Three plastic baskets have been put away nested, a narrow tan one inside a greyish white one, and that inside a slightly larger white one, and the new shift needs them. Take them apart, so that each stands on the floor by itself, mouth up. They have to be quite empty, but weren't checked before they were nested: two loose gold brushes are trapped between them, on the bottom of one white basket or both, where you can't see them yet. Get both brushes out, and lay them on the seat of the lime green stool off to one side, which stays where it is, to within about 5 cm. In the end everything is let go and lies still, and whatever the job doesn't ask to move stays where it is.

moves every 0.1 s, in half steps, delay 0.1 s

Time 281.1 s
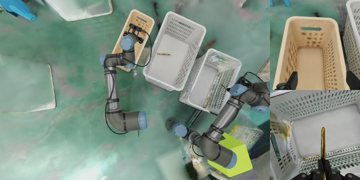C587 R703759253488599500561507579008 L517762358523583551592499461087

R617502404502496498493
R601502390
R591502379
R571500368502498500493
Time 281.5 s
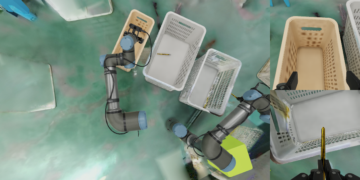C587 R724760234489599501559506580008 L517762358523583551592499461087

R556500360
R535500353502496498493
R522502349
R514500348502496498493
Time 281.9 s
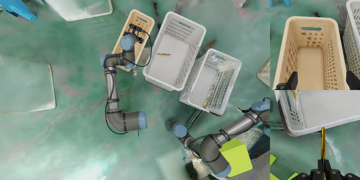C587 R733760209490599501558505581008 L517762358523583551592499461087

R512500349
R510500349502498498493
R507502347502498498493
R507500347
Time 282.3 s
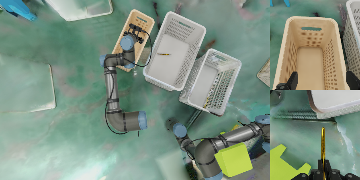C587 R735760181491600502557504582008 L517762358523583551592499461087

R507500347502496500493
R508500349
R510502349
R510502349502498498493
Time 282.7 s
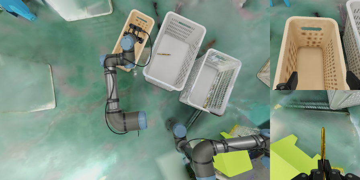C587 R737760150491600503555502583008 L517762358523583551592499461087

R509502347
R510502349
R510502349500498500493
R510512349502496498493
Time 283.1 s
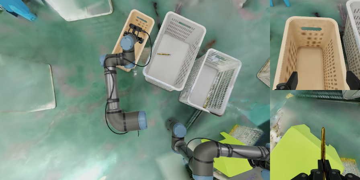C587 R738761125492600504554501584008 L517762358523583551592499461087

R508520349
R508542377
R506556406
R503544453
